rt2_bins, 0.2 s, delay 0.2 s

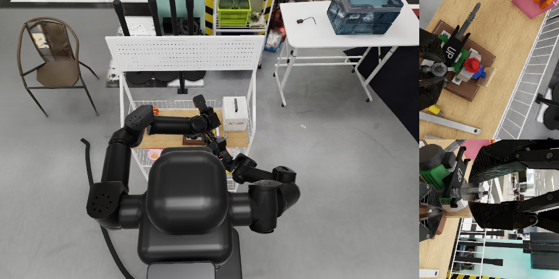R 549 -56 74, 87 48 -13, 48 -88 0, 0. L 533 -38 136, 41 21 -89, 46 -89 0, 20. Camera -196 -49 1268, 50 -3 -87, -3 -100 2

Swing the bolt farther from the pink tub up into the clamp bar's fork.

0 128 129 128 128 128 128 255 128 128 126 128 128 114 255
